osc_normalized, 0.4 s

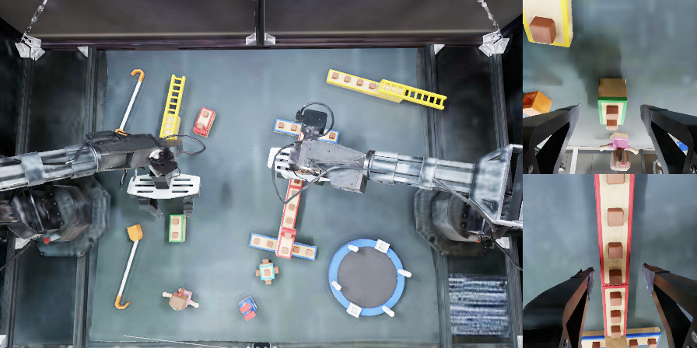R 94 -90 58, 1 -3 -100, -21 -98 3, 44. L 1 203 49, -50 1 -87, -1 -100 -1, 58. Camera 0 -7 853, 11 1 -99, 0 -100 -1

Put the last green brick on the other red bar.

[0.000, 0.000, 0.000, 0.000, 0.000, 0.000, -0.46, -0.047, 0.005, -0.078, -0.001, -0.001, -0.003, -0.91]
